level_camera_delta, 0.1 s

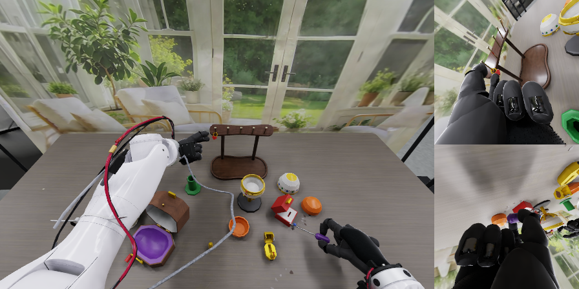R 291 551 208, -66 65 38, -49 1 -87, 14, tips -12 -138 203, -2 -152 194, -10 -118 108, 4 -115 107, 15 -113 96. L -36 433 505, 75 -28 60, 6 93 36, 19, tips -11 144 196, -2 157 183, -8 128 111, 4 125 96, 20 119 86. Camera 616, 0 68 73, 100 0 0

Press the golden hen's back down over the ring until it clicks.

R483500495499484499486t500499500i500500500 L501505491512512508503t501500500i500499500
